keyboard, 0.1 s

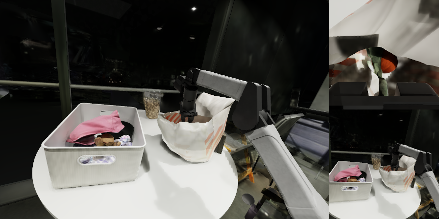R 150 252 578, 16 92 36, 98 -11 -15, 9. Camera 415, 5 30 95, 98 -18 0

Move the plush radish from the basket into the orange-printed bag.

> d1 f1 x9
